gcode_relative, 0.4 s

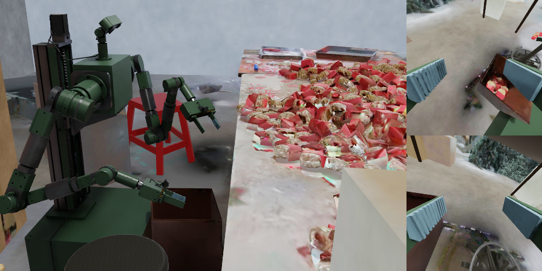R 387 -393 -206, 93 1 -37, 13 -94 30, 86. L 448 88 -85, 57 -54 -62, -69 -72 0, 86. Camera 610 -1712 537, -10 93 -34, 99 11 0

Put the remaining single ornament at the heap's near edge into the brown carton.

T1 G91 G1 X0.0 Y0.0 Z0.0 A0.0 B0.0 C0.0 S85.4
T2 G91 G1 X22.8 Y64.4 Z91.8 A-0.2 B0.1 C2.7 S85.6
